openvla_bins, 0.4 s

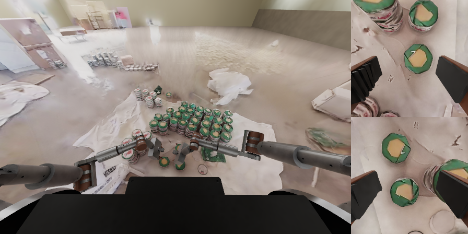R 5 323 808, -37 51 77, 35 -70 63, 72. L -116 309 829, 42 62 66, -3 74 -67, 72. Base. Camera 964, 1 -67 -75

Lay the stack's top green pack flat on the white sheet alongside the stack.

199 99 153 124 157 143 255 194 94 152 129 117 113 255 128 128 128
